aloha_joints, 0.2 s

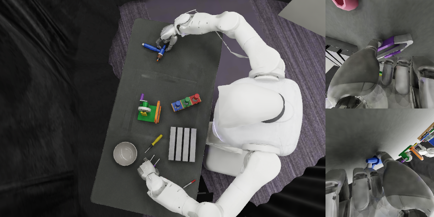R joints 64 -56 -4 43 -69 -2 34, 486 -435 13, 12 49 -87, -96 29 4, 31, tips -51 -69 199, -50 -110 197, -28 -72 101, -7 -73 95, 13 -82 86. L joints 94 -58 -32 76 -109 -5 22, 457 306 14, 0 0 -100, 88 -48 0, 42, tips -51 65 197, -50 119 197, -26 75 101, -7 77 96, 12 80 85. Camera 393 244 1402, 3 -20 -98, -99 -14 0
[1.635, -1.018, -0.566, 1.323, -1.900, -0.090, 0.376, 0.45, -0.051, 0.065, 0.197, -0.050, 0.119, 0.197, -0.026, 0.075, 0.101, -0.007, 0.077, 0.096, 0.012, 0.080, 0.085, 1.114, -0.985, -0.068, 0.748, -1.206, -0.035, 0.602, 0.32, -0.051, -0.069, 0.199, -0.050, -0.110, 0.197, -0.028, -0.072, 0.101, -0.007, -0.073, 0.095, 0.013, -0.082, 0.086]

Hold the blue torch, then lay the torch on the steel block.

[1.635, -1.018, -0.566, 1.323, -1.900, -0.090, 0.376, 0.43, -0.051, 0.065, 0.197, -0.050, 0.119, 0.197, -0.026, 0.075, 0.101, -0.007, 0.077, 0.096, 0.012, 0.080, 0.085, 1.116, -0.989, -0.069, 0.754, -1.207, -0.035, 0.600, 0.00, -0.047, -0.078, 0.195, -0.046, -0.099, 0.193, -0.028, -0.072, 0.101, -0.007, -0.073, 0.095, 0.013, -0.082, 0.086]
